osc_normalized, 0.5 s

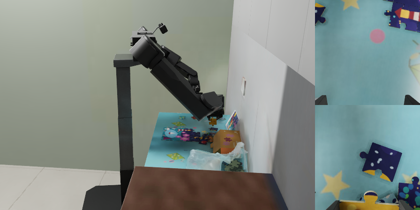R 527 75 97, 5 52 -85, 100 -7 1, 45. L 454 253 107, 0 -62 -78, -100 -3 3, 59. Base. Camera 56 -1615 811, 7 94 -34, 100 -8 0

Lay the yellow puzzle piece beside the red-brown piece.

[-0.200, 0.018, 0.147, 0.566, -0.053, -0.018, 0.17, -0.048, -0.226, 0.084, -0.516, 0.001, -0.077, -0.21, 0.000, 0.000, 0.000]
